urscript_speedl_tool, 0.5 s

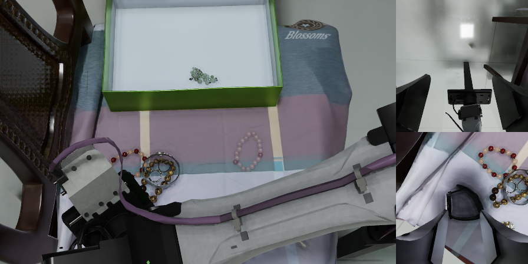R -107 644 116, -40 73 55, 79 -4 62, 44. L -500 398 366, -1 89 45, 100 -2 5, 87. Camera 698, 0 93 36, 100 0 0

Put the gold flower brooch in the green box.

speedl(in_tool([-0.055, 0.101, 0.020, 0.00, -0.54, 0.02]), a=5) # right
rq_move(127) # right
speedl(in_tool([0.000, 0.000, 0.000, 0.00, 0.00, 0.00]), a=5) # left
rq_move(0) # left
